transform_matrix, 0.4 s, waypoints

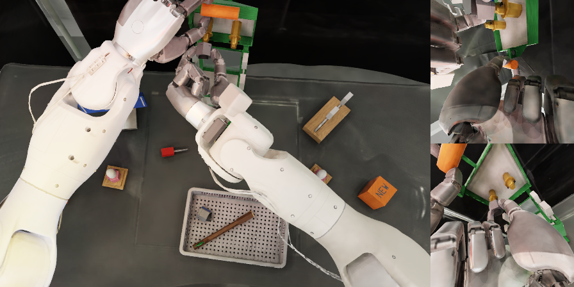R 636 39 278, 98 -14 11, -15 -99 5, 26, tips -47 -76 198, -45 -112 198, -25 -77 96, -5 -80 91, 13 -87 82. L 659 31 378, 60 -70 -39, 49 -6 87, 18, tips -43 82 193, -43 109 194, -25 77 98, -4 79 93, 14 85 83. Camera 237 13 950, 30 0 -95, 1 -100 0
right matrix: -0.104 -0.146 0.984 0.636 0.065 -0.988 -0.140 0.039 0.992 0.049 0.112 0.278; gripper: 0.026; thumb: -0.047 -0.076 0.198; index: -0.045 -0.112 0.198; middle: -0.025 -0.077 0.096; ring: -0.005 -0.080 0.091; little: 0.013 -0.087 0.082
left matrix: 0.630 0.493 0.600 0.659 0.714 -0.063 -0.698 0.031 -0.306 0.868 -0.392 0.378; gripper: 0.018; thumb: -0.043 0.082 0.193; index: -0.043 0.109 0.194; middle: -0.025 0.077 0.098; ring: -0.004 0.079 0.093; little: 0.014 0.085 0.083

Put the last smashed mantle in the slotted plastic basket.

right matrix: -0.104 -0.147 0.984 0.626 0.065 -0.988 -0.141 0.040 0.992 0.050 0.112 0.287; gripper: 0.011; index: -0.045 -0.111 0.198
left matrix: 0.630 0.494 0.599 0.659 0.714 -0.064 -0.697 0.031 -0.306 0.867 -0.393 0.378; gripper: 0.000; thumb: -0.043 0.081 0.194
